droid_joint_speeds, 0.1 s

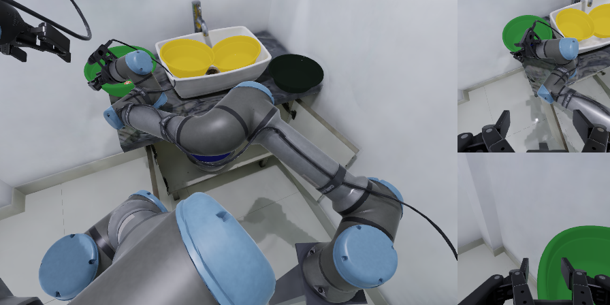R joints -37 -163 -35 -13 101 -12, 703 488 926, 38 79 -49, 92 -38 9, 49. L joints -46 -54 -109 -86 72 41, 374 369 1237, 49 1 -87, 0 -100 -1, 88. Camera -108 4 1555, 58 -4 -82, -4 -100 3

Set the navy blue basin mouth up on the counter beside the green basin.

[-0.09, 0.71, -0.98, 0.22, 0.35, -0.18, 0.45, 0.00, 0.00, 0.00, 0.00, 0.00, 0.00, 0.00]
